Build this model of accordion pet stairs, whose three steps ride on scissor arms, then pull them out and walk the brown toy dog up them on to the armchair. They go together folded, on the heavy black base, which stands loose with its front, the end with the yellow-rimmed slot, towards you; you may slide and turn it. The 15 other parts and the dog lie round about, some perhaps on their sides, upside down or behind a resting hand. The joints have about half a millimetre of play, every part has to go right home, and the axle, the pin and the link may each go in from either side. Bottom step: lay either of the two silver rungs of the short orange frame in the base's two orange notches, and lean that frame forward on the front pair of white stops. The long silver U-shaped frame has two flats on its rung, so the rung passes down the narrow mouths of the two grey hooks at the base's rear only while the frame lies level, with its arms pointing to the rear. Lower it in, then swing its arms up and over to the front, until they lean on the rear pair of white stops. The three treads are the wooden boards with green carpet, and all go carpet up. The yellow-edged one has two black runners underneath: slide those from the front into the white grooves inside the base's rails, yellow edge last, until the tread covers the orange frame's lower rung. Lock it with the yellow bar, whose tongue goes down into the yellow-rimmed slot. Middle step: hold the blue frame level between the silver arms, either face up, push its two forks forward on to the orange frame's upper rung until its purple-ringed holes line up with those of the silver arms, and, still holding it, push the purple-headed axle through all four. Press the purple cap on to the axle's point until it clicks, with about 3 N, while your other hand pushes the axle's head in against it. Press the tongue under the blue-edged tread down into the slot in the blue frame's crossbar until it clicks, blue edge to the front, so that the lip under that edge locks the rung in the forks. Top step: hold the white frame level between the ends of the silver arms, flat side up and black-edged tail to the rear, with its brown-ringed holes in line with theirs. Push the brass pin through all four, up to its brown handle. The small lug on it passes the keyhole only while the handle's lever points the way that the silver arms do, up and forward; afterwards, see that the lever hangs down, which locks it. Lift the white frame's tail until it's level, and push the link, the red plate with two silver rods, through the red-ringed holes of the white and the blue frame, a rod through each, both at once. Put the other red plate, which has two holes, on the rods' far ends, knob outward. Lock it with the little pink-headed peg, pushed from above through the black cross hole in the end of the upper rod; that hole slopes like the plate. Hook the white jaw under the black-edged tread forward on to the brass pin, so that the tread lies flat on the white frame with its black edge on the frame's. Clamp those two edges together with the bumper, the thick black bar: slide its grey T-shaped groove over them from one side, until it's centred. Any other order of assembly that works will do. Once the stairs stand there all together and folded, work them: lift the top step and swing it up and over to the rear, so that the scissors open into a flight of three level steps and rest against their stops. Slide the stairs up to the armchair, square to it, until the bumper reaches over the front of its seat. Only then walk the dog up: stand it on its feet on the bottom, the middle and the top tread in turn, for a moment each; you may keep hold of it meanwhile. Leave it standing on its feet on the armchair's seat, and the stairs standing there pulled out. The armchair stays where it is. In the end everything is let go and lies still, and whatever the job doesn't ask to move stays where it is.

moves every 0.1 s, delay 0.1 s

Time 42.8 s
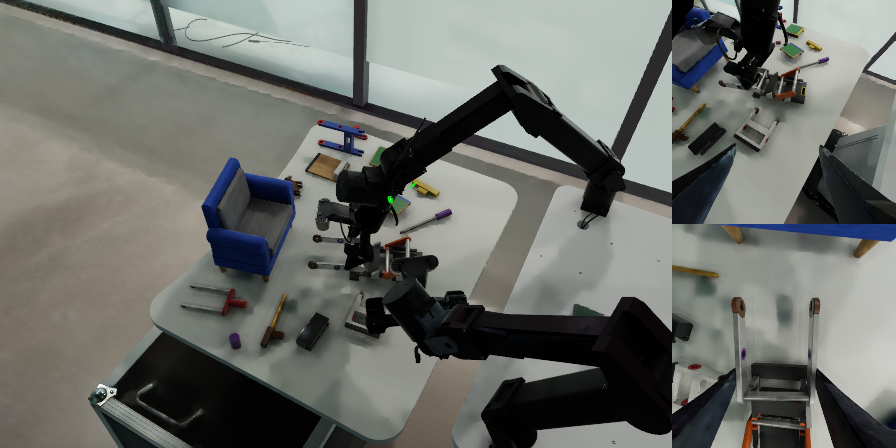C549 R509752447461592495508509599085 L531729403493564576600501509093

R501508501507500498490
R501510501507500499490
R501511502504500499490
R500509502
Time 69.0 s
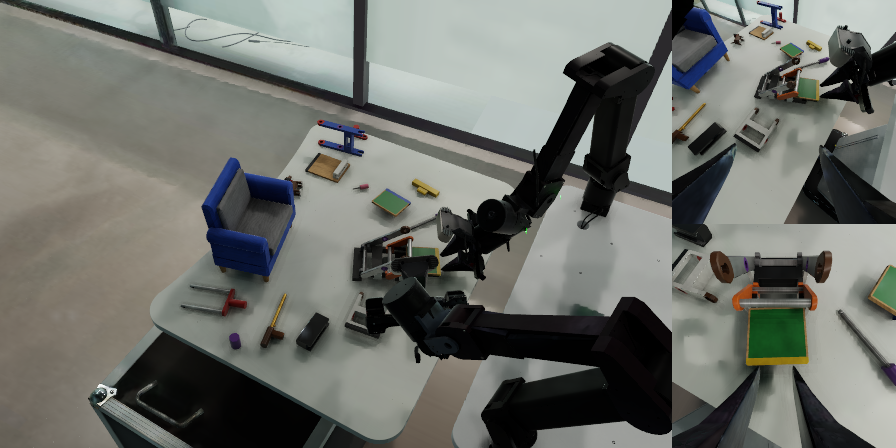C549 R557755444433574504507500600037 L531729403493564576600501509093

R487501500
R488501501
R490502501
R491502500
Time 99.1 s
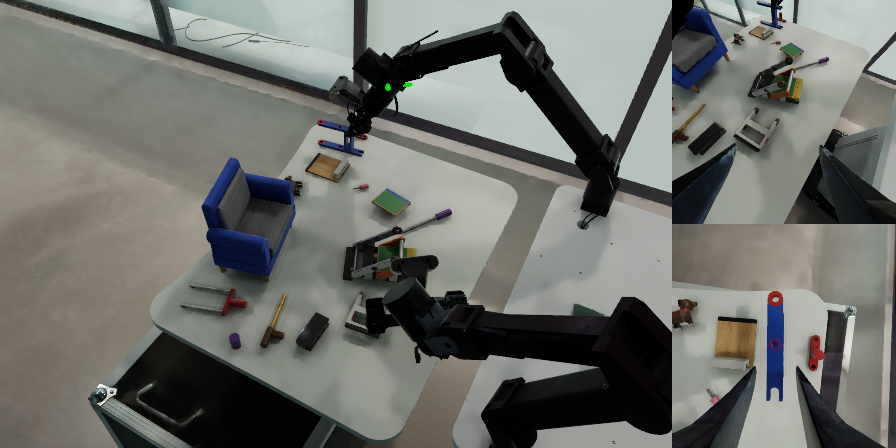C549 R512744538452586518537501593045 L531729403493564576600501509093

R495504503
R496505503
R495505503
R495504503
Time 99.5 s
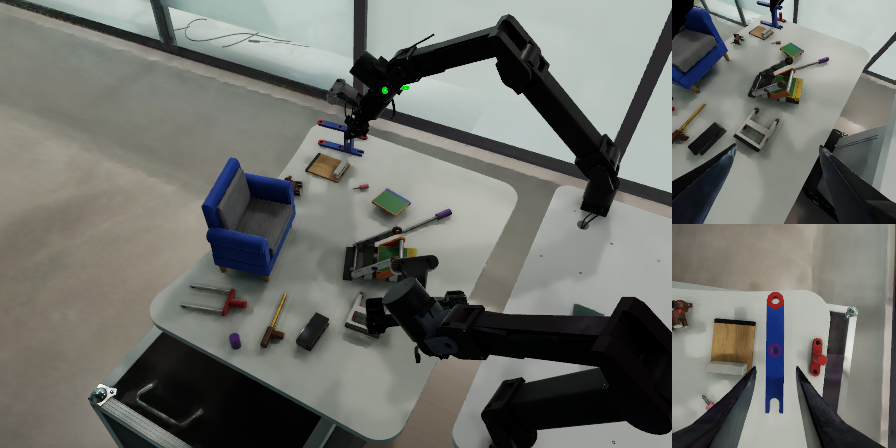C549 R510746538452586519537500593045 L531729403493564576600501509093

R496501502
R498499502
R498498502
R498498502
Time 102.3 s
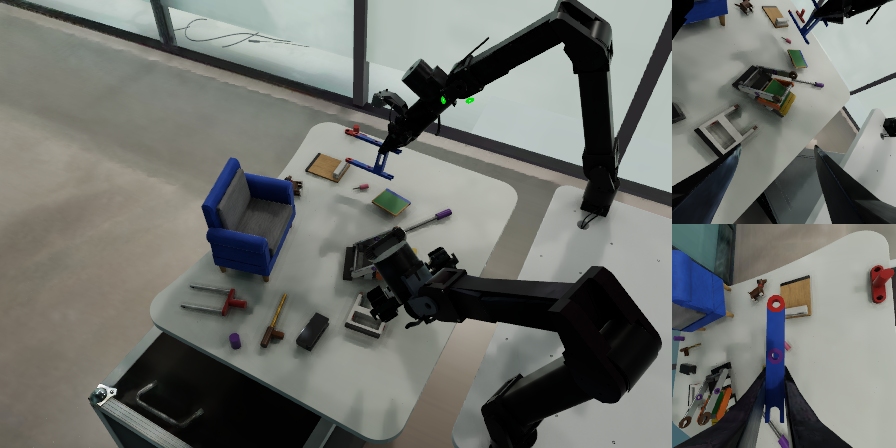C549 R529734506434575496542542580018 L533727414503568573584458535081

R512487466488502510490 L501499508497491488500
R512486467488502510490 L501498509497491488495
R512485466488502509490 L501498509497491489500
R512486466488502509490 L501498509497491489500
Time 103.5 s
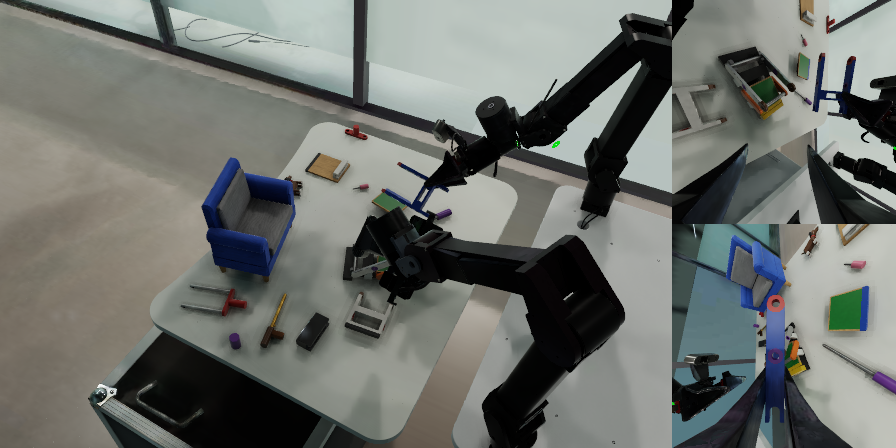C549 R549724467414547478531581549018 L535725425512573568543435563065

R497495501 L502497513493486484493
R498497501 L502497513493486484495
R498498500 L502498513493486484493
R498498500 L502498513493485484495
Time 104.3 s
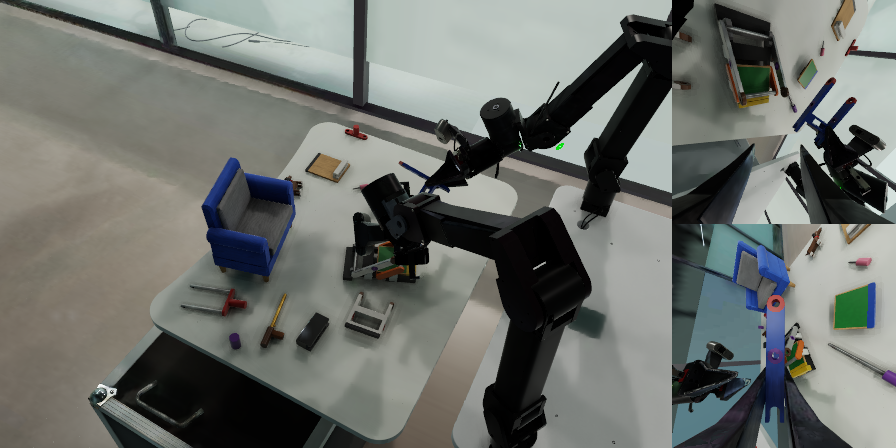C549 R549723467413544478530583547018 L538723436519577561493439579049

L503498513491485485493
L502498512491485486495
L503497512490485486500
L503497512490484486500
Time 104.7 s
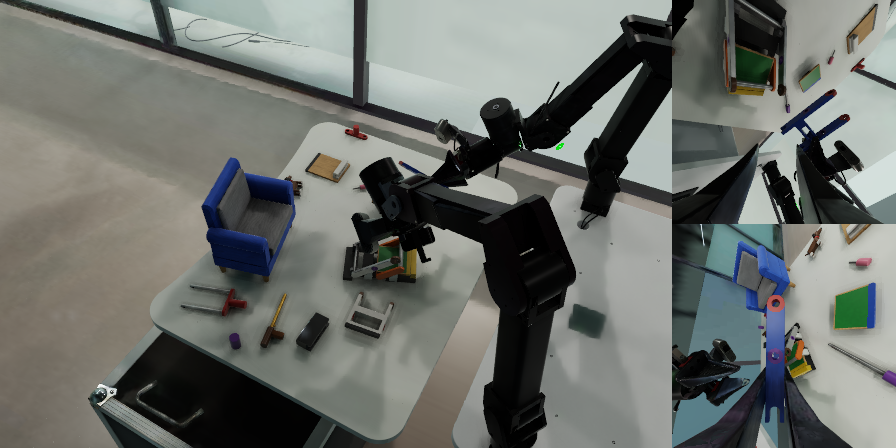C549 R549723467413544478530583547018 L539721442523579557468450581041

L503498512490484487500
L503499512490484487500
L503499513489484487500
L503499512489484487500
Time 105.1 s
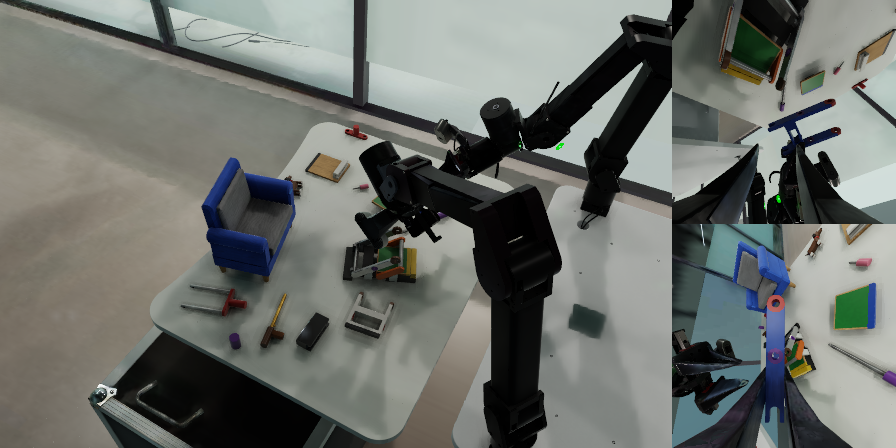C549 R549723467413544478530583547018 L541720448526581553446466577041

L504499512489484487500
L504500511489485488500
L503501506492490492500
L502503503494493496500
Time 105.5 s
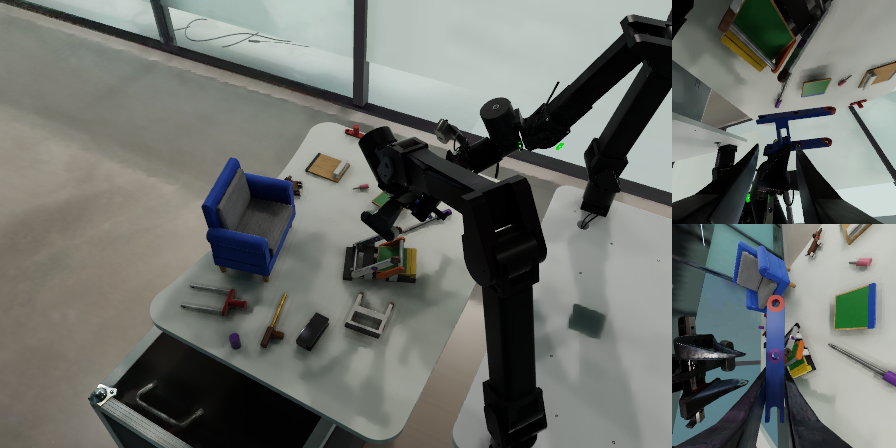C549 R549723467413544478530583547018 L542719453529582549429484569041

L502505504496495497500
L503505505496496498500
L503504505497496498500
L502504505497496498500
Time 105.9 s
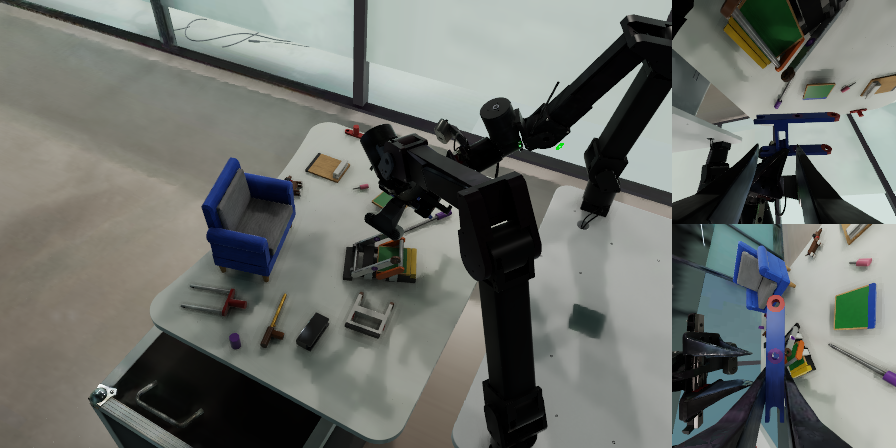C549 R549723467413544478530583547018 L543720455529583547425490565041

L502504505497497498500
L501504504498497499500
L501502501
hold
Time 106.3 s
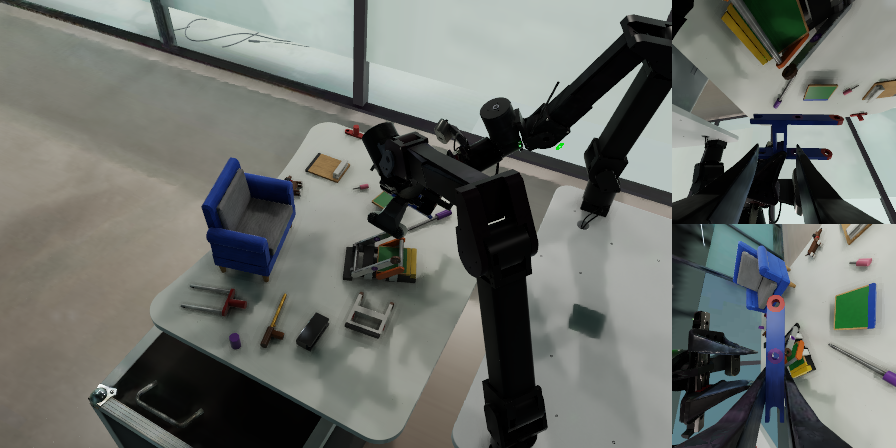C549 R549723467413544478530583547018 L544721457530583546423493563041

hold
hold
hold
hold
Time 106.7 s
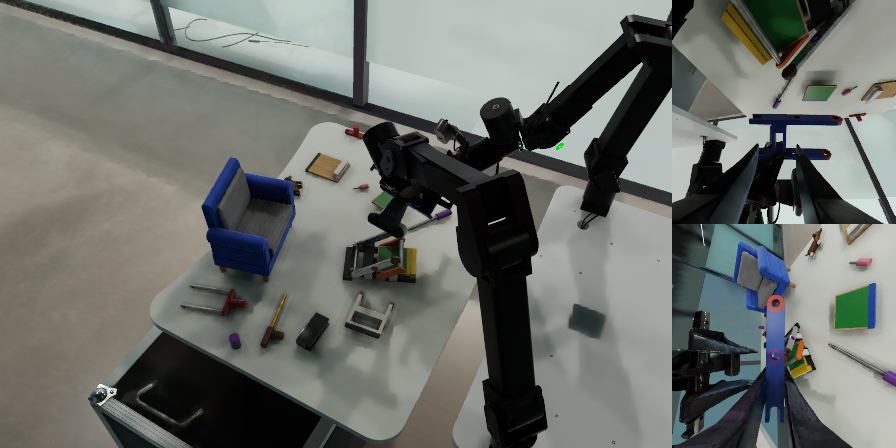C549 R549723467413544478530583547018 L544722457529584546422493562041

L502507503
L503512507499501500500
L504514508
L502510508
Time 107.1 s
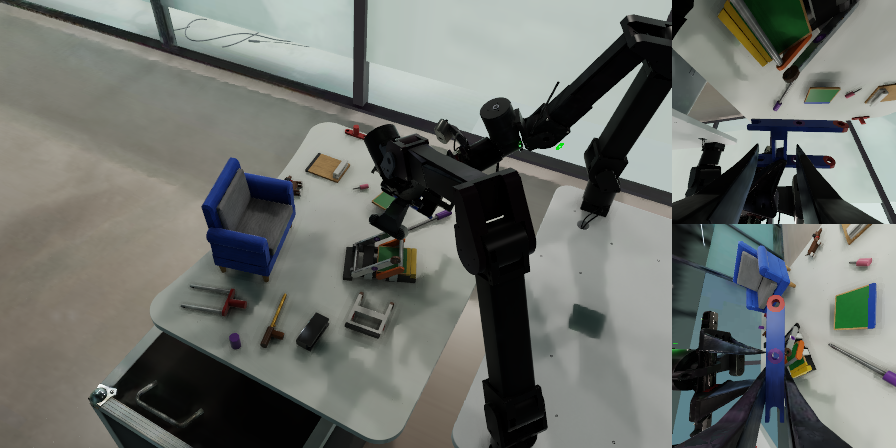C549 R549723467413544478530583547018 L545725458530584545422494563041

L500503506
L500503505
L501504505
L502505505
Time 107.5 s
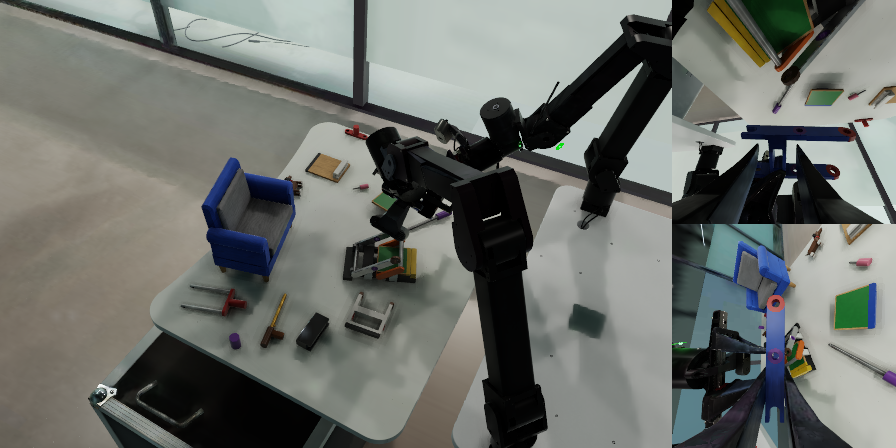C549 R549723467413544478530583547018 L546728460530584545423494563041

L502505504
L501506504
L501505504
L501503502
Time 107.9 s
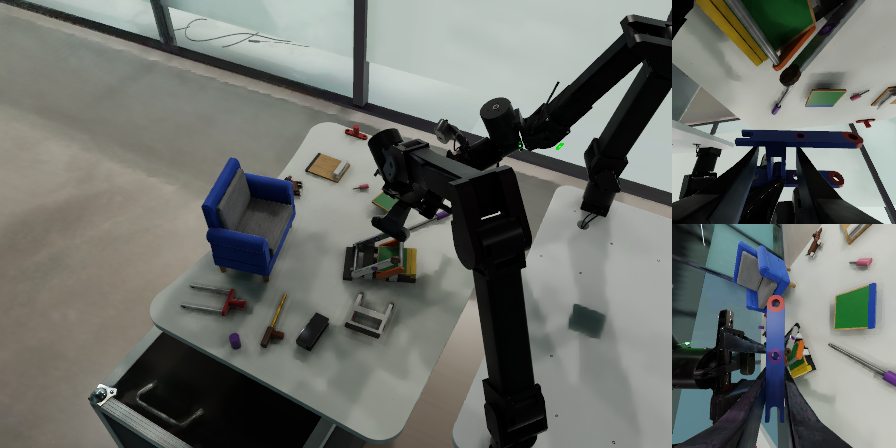C549 R549723467413544478530583547018 L547730462530584545423494563041

hold
hold
hold
L499499501501500500460
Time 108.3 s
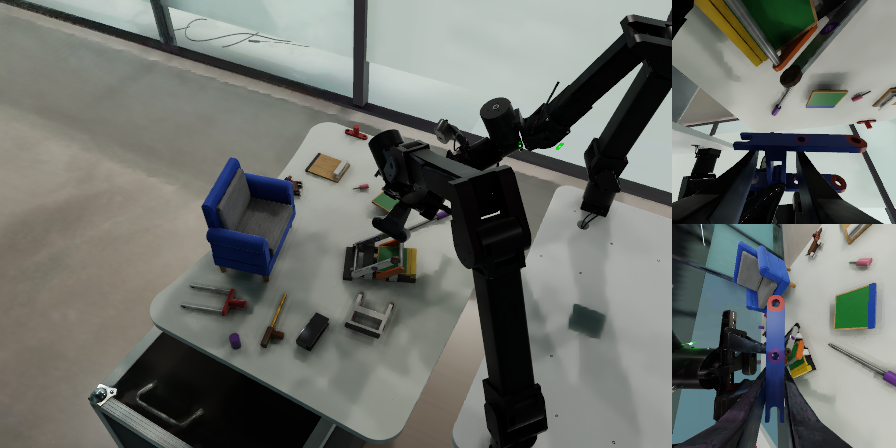C549 R549723467413544478530583547018 L547730462530584545423494563041

L499499501501500500460
L500499500500500500475
L500499500500501499481
L500499500500500499481
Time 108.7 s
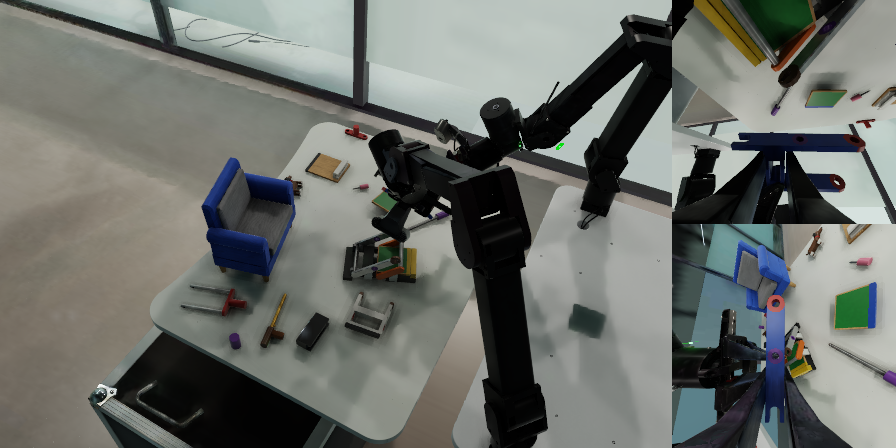C549 R549723467413544478530583547018 L547730462529584545423493563020

L500499500500500499481
hold
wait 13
R500500500501500500517
R500500500501500500517
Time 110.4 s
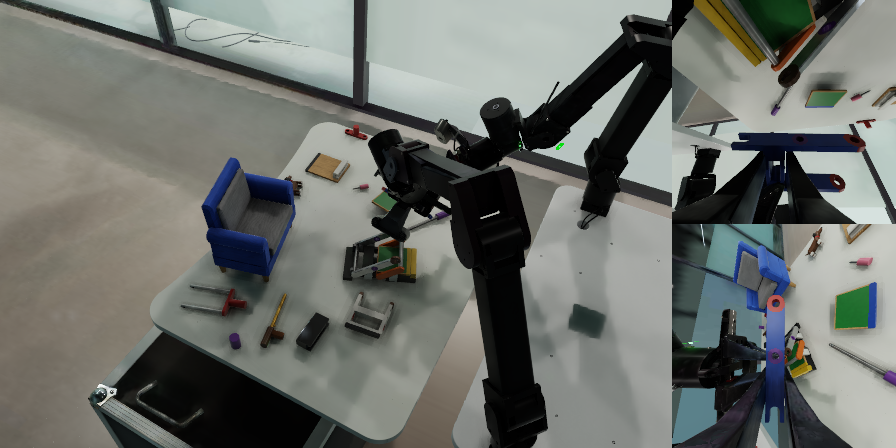C549 R549723467413543478530583546019 L547730462530584545423494563020

R500501500500500499513
L496502500499499504490
R501502499 L496502500499499504490
R501503499 L497502500
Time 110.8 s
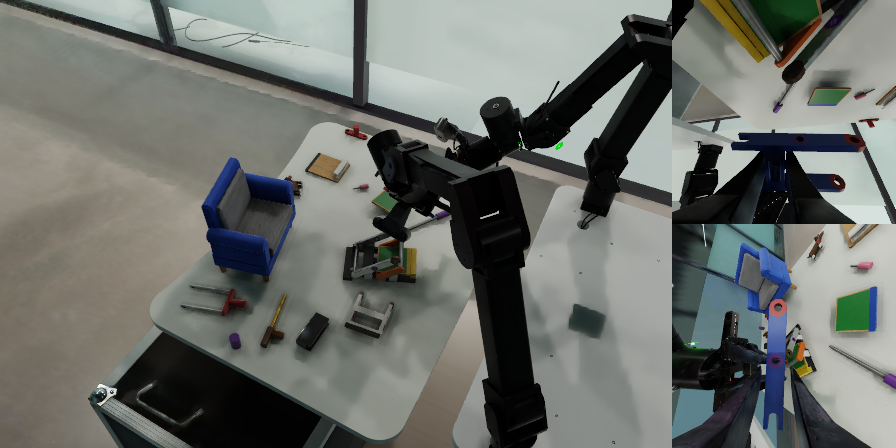C549 R548722467412543479529583547033 L547730462532583545423495563020

R501502499 L498501500
hold
hold
hold
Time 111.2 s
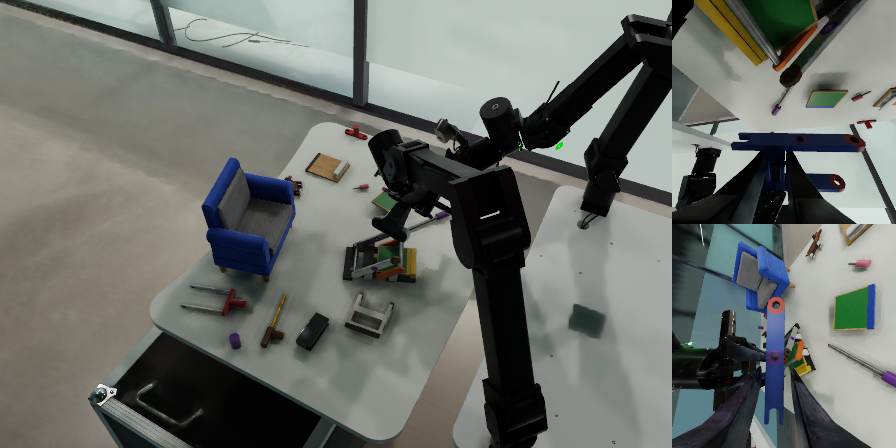C549 R548723467413544478530583547033 L547730462530584545423494563020

hold
R513494504501499501500
R526489508503498501500
R527491509503498500500
R521504508508494500500
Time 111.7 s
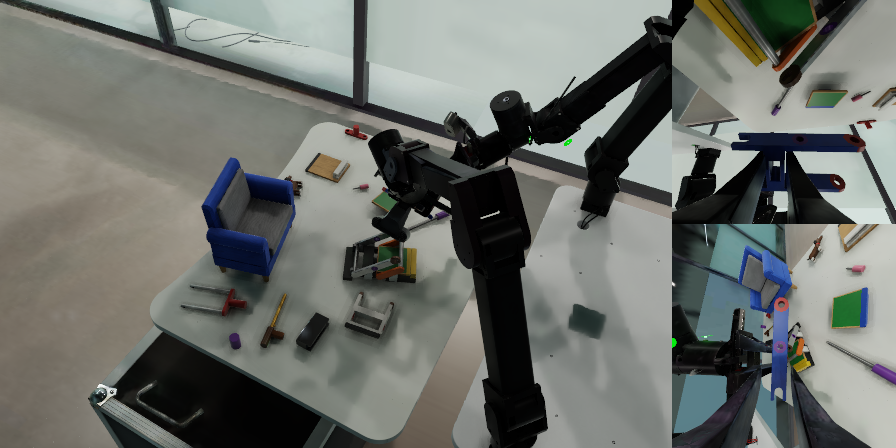C549 R554719469412542478528583548033 L547730462530584545423494563020

R517514508513490502500
R514518508517488504500
R511516508518487505500
R509515509518487506500
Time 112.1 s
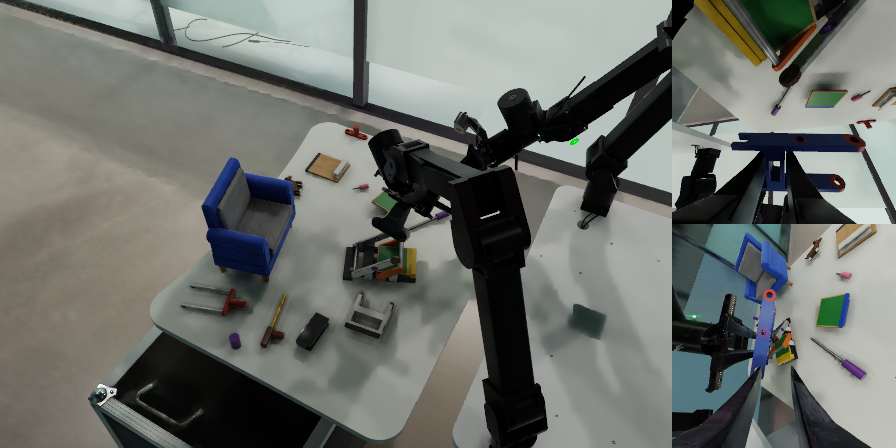C549 R560724473414545475521576562033 L547730462530584545423494563020

R510515509518487507500
R510516508518487507500
R510515508518486507500
R510515508518486506500
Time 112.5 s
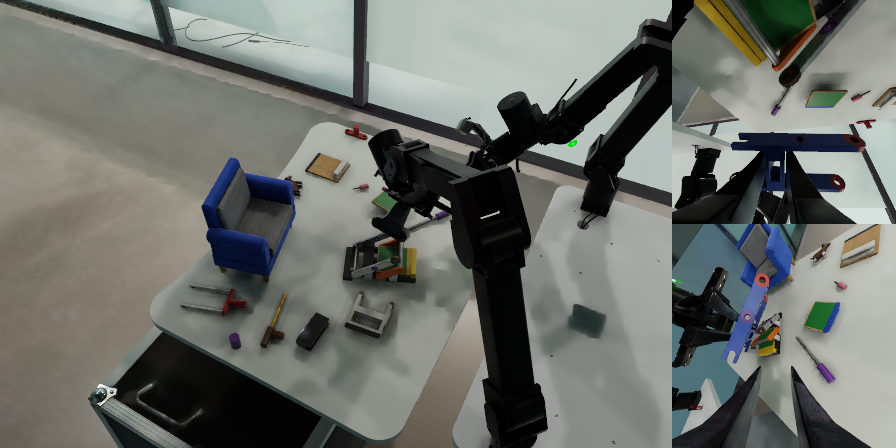C549 R564730477415545471506562578033 L547730462530584545423494563020

R510515508517486506500
R511516507517487506500
R511516507517487506500
R511516507518486506500
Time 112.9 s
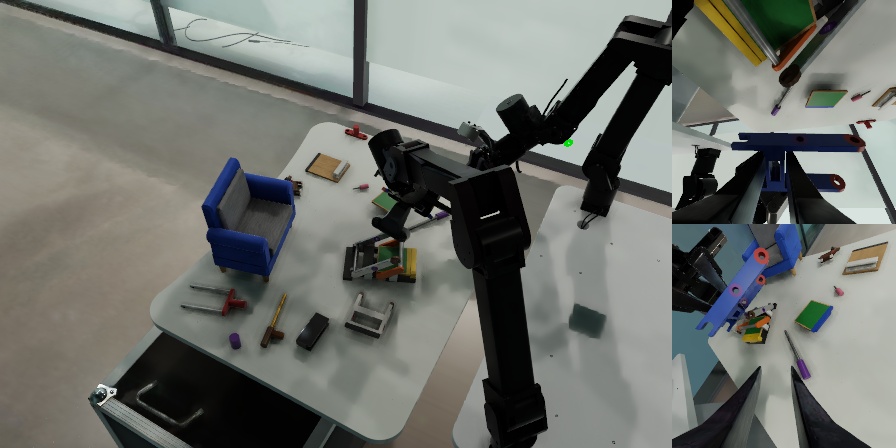C549 R568737481418546467490545589033 L547730462530584545423494563020

R511517507517486506500
R511518506517486506500
R510518505516486506500
R509517504516486506500
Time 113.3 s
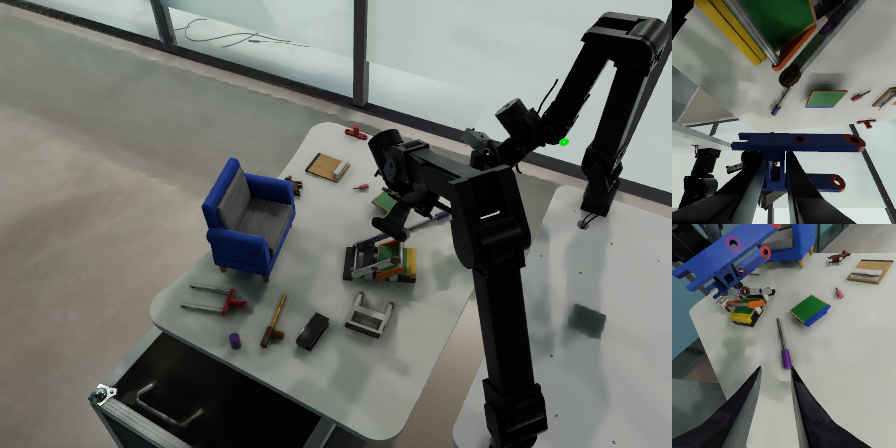C549 R571743485420548464473524593033 L547730462530584545423494563020

R508516502515487505500
R506511500510490504500
R501509497506493503500
R498508495503495502500
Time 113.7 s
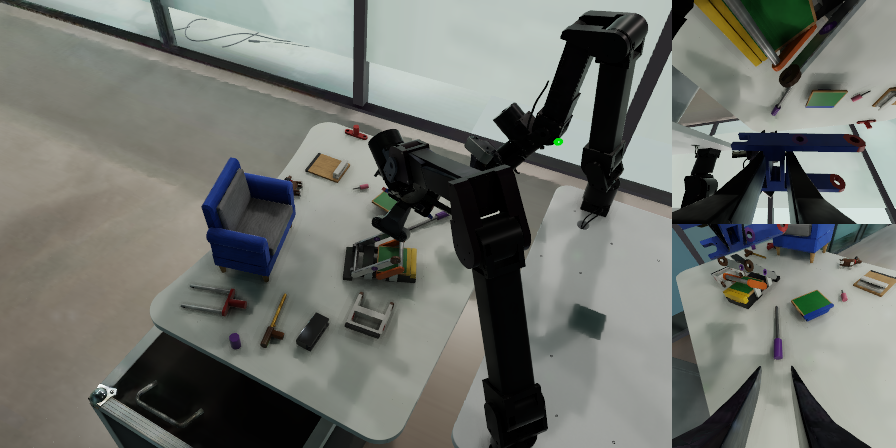C549 R573749488422550462460507592033 L547730462530584545423494563020

R497507495503497502500
R497507497503498501500
R498507498503498501500
R498508498
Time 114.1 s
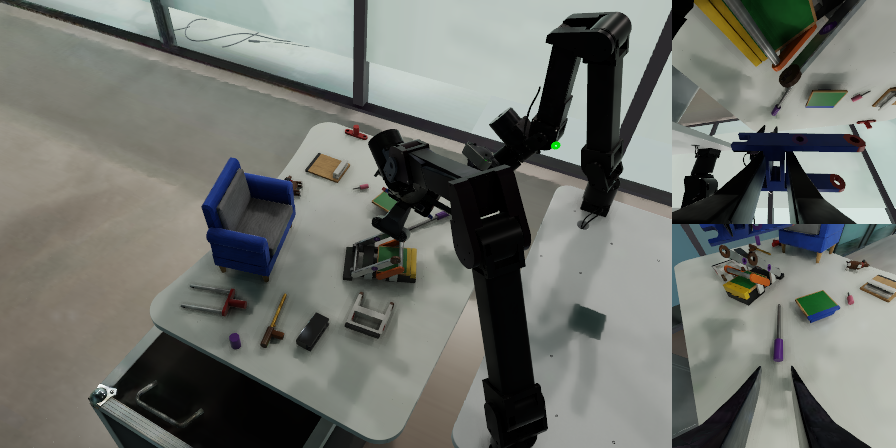C549 R571751487423550461456503590033 L547730462530584545423494563020

R498508497502498500500
R499505498
R501502499
R502502499
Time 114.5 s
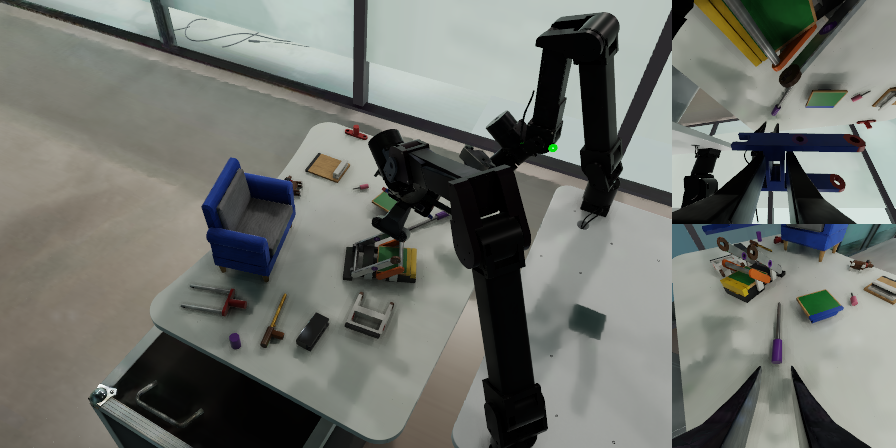C549 R570753486423550461455500589033 L547730462530584545423494563020

R502502498
R503502498
R503502499
R502501499
hold
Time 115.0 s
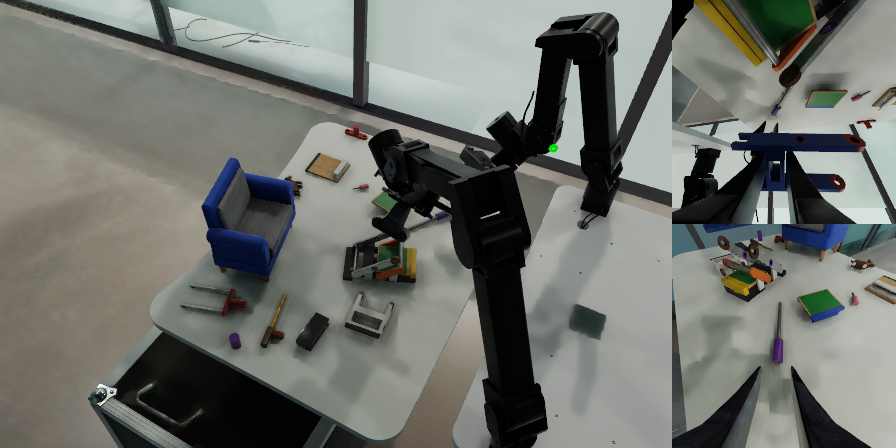C549 R570753486423551461454500589033 L547730462530584545423494563020

hold
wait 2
R494505497
R489509495
R487508496501500502500
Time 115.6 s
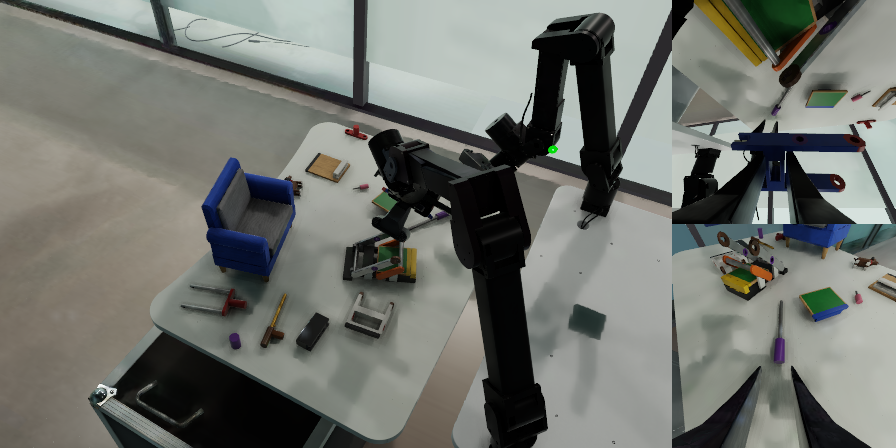C549 R569755485424551460454501589033 L547730462530584545423494563020

R489505497
R493502499
R494501499
R494502498
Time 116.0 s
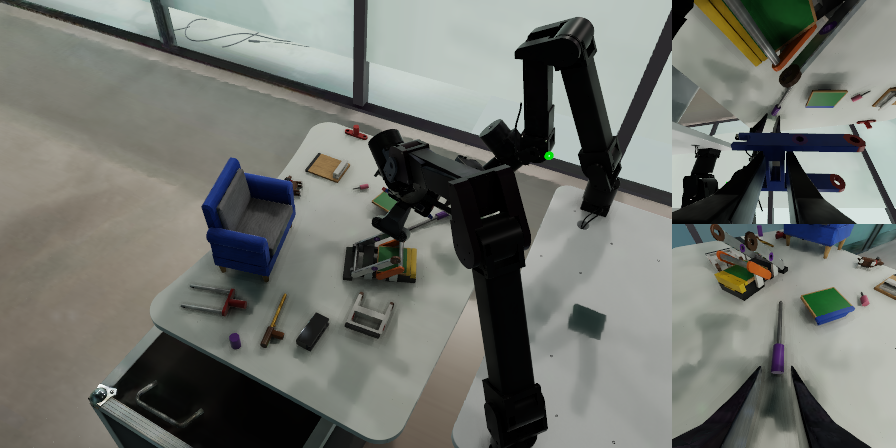C549 R566757484423551460454499589033 L547730462530584545423494563020

R494502497
R494502498
R493503498
R494503498
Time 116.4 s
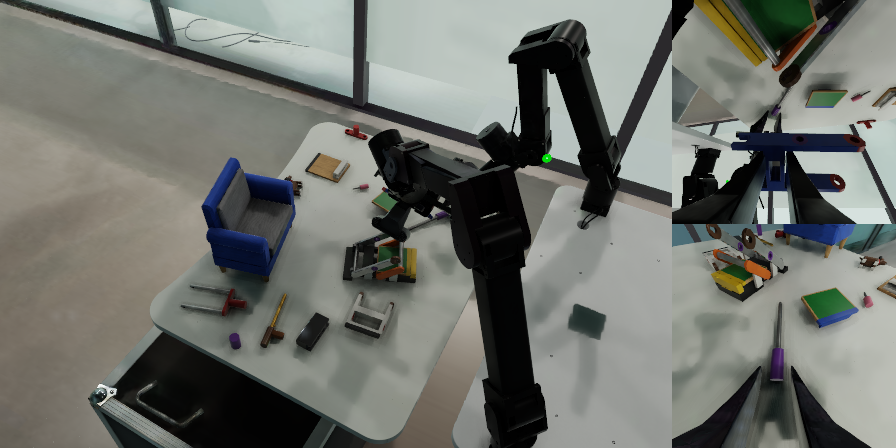C549 R564759483423551460454499589033 L547730462530584545423494563020

R496501499
R498499500
hold
hold
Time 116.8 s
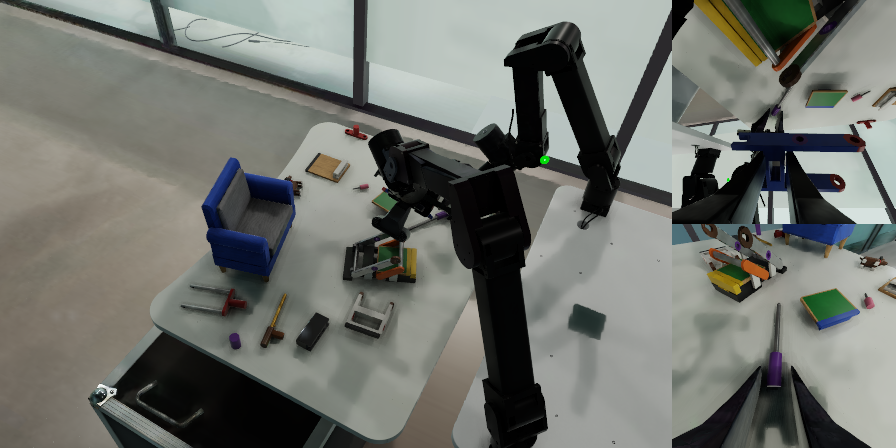C549 R563759483423551461454499589033 L547730462530584545423494563020

R499499500499501500467
R499500500500500500467
R499500500500500500482
R500500499500500500487
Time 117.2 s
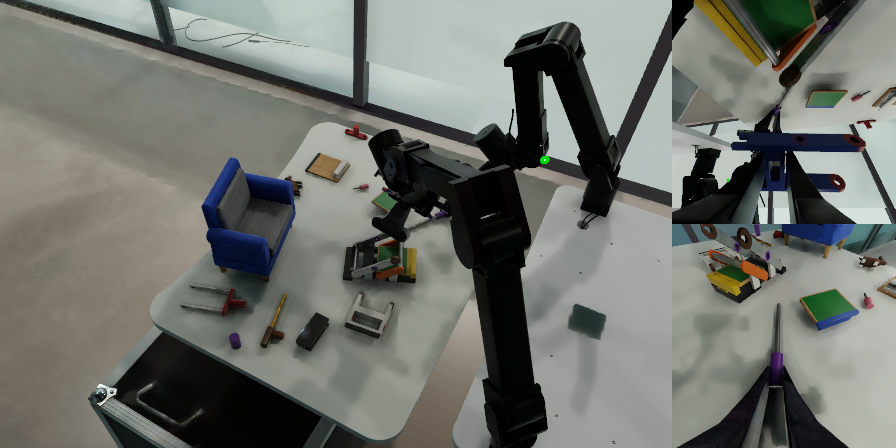C549 R563759483423550461454499589015 L547730462530584545423494563020

R500500499500500500487
R500500500500500500487
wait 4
R498485501502496500490 L492501493497495501490
R497470501504492500490 L485501486493489501490
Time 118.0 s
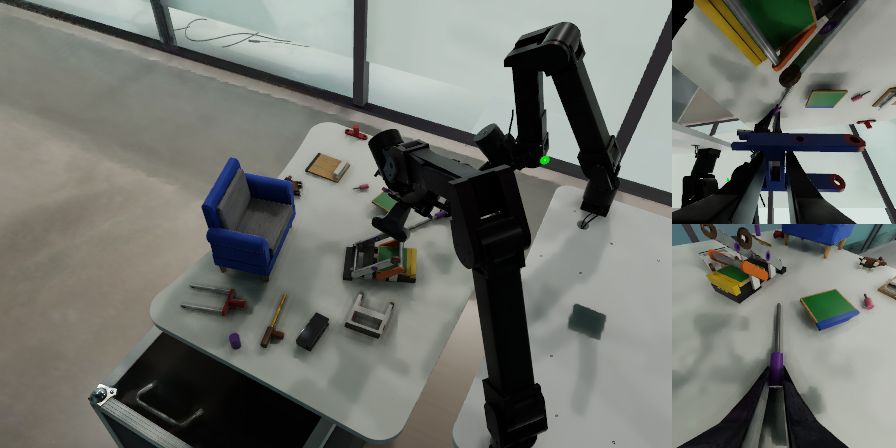C549 R563758482423551461454499589015 L547730462529585545422494563020

R499477499503493500490 L487501488494490501490
R499486496503488499490 L485502486493489501490
R494486498505483499490 L482503483490487502490
R485484501506479503490 L480503479489485502490
